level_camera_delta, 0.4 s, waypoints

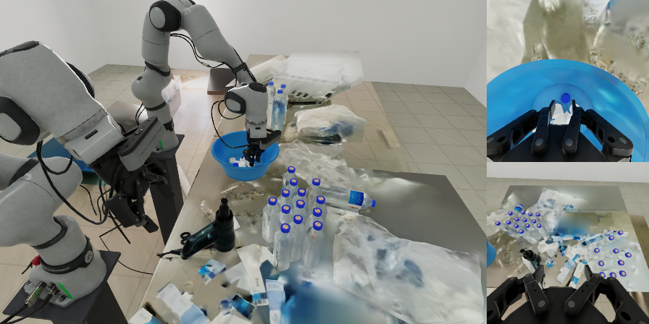R -159 419 398, 48 88 -7, -13 -1 -99, 90. L 50 751 1023, -1 100 1, -65 0 -76, 41. Camera 816, 0 59 81, 100 0 0

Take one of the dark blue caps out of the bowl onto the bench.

L495520502499501500501
